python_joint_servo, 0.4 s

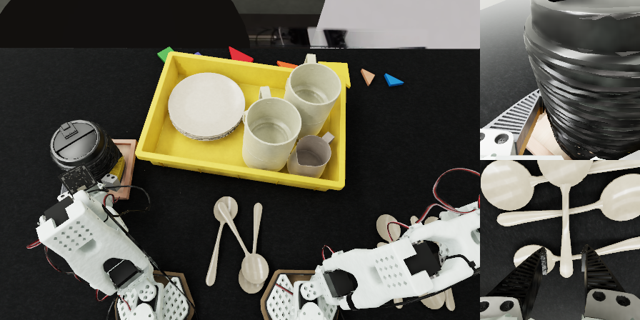R joints 71 13 -4 80 -119, 59 -322 63, 1 0 -100, -97 23 -1, 21. L joints -46 25 68 -77 -97, 198 268 37, 74 62 -27, 60 -78 -16, 82. Camera -14 -1 559, 42 -3 -91, -1 -100 3
right.servo_j([1.241, 0.225, -0.069, 1.404, -2.072])
right.gripper.move(0.021)
left.servo_j([-0.803, 0.445, 1.188, -1.341, -1.698])
left.gripper.move(0.082)

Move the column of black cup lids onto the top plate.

right.servo_j([1.242, 0.226, -0.070, 1.404, -2.072])
right.gripper.move(0.022)
left.servo_j([-0.800, 0.083, 1.272, -1.090, -1.699])
left.gripper.move(0.068)
